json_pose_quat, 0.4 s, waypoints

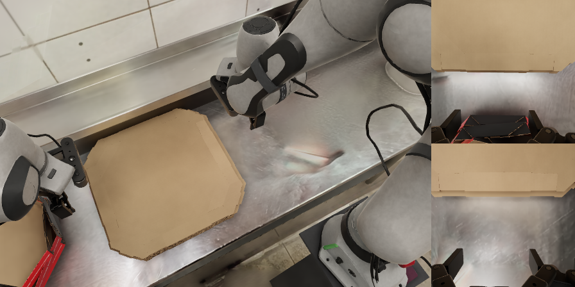R 439 -249 170, 0 0 -100, 100 -1 0, 85. L 431 300 174, 1 0 -100, -100 1 0, 86. Camera 6 75 988, 42 -22 -88, -45 -89 0
{"right": {"position": [0.439, -0.249, 0.170], "rotation": [0.000, -0.709, -0.705, 0.000], "gripper": 0.085}, "left": {"position": [0.431, 0.300, 0.174], "rotation": [0.003, -0.705, 0.709, -0.001], "gripper": 0.086}}

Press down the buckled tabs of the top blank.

{"right": {"position": [0.435, -0.250, 0.173], "rotation": [0.004, -0.708, -0.706, 0.001], "gripper": 0.086}, "left": {"position": [0.430, 0.300, 0.174]}}
